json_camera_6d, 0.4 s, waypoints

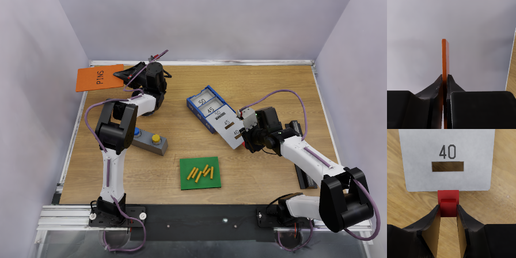R 218 56 1002, -32 -1 95, 80 -54 26, 22. L -300 -218 1012, -84 -46 27, 2 49 87, 4. Camera 979, -1 -49 -87
{"right": {"position": [0.218, 0.056, 1.002], "rotation": [-0.512, -0.839, -0.182, 0.798, -0.543, 0.260], "gripper": 0.022}, "left": {"position": [-0.300, -0.218, 1.012], "rotation": [0.537, -0.741, 0.404, 0.016, 0.488, 0.873], "gripper": 0.004}}

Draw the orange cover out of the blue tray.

{"right": {"position": [0.203, 0.030, 1.010], "rotation": [-0.525, -0.843, -0.117, 0.796, -0.535, 0.283], "gripper": 0.000}, "left": {"position": [-0.300, -0.218, 1.013], "rotation": [0.537, -0.741, 0.403, 0.016, 0.487, 0.873], "gripper": 0.000}}
